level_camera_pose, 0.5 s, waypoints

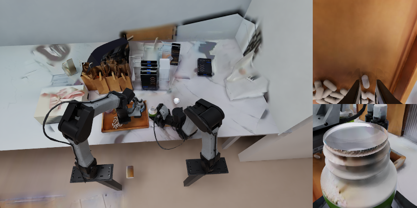R -23 857 473, -84 25 48, 50 1 87, 48. L -188 890 444, 0 100 0, 28 0 -96, 18. Camera 923, 0 84 54, 100 0 0
R494714368416525548550501587048 L453723361500600500528500404018

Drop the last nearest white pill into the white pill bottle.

R494714368416525549550501586037 L452726361499600499531499405018
